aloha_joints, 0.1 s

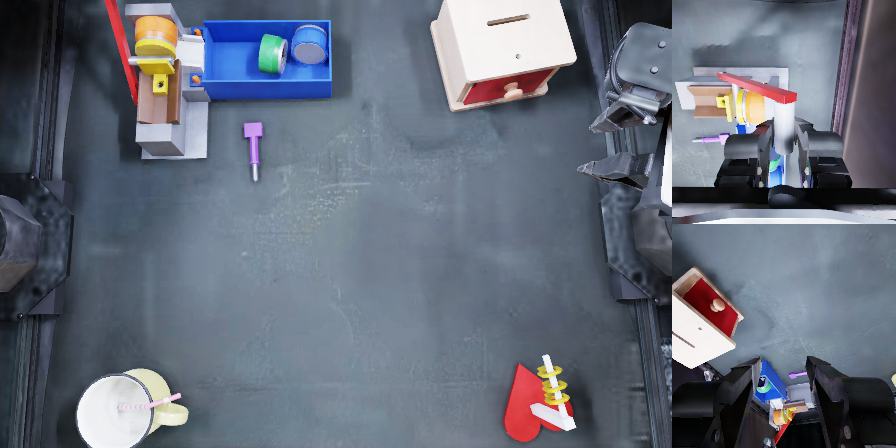R joints -10 -45 38 -6 72 13, 51 -256 250, 16 39 -91, -93 37 -1, 39. L joints 53 7 4 0 79 53, 310 243 180, 0 0 -100, 100 0 0, 15. Camera -108 3 744, 18 0 -98, -2 -100 0
[0.933, 0.118, 0.066, 0.000, 1.382, 0.919, 0.25, -0.168, -0.789, 0.658, -0.097, 1.256, 0.234, 0.62]

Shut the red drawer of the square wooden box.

[0.948, 0.144, 0.052, 0.003, 1.371, 0.917, 0.00, -0.130, -0.783, 0.595, -0.057, 1.308, 0.155, 0.64]
